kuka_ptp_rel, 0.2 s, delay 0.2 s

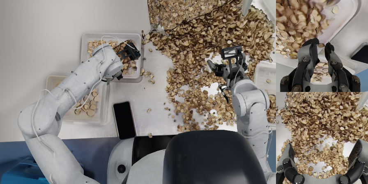R joints -88 -74 90 -126 -75 0 65, 459 -240 193, 80 12 -59, 18 -98 4, 120. L joints 16 -54 -1 -80 20 -13 -67, 445 186 61, 3 -8 -100, -85 -53 1, 12. Camera 195 105 1275, 13 -1 -99, -4 -100 0

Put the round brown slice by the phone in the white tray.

L: PTP_REL {A1 0.92, A2 -1.94, A3 0.54, A4 4.08, A5 1.00, A6 -1.62, A7 2.06}
L: GRIP(0.0)
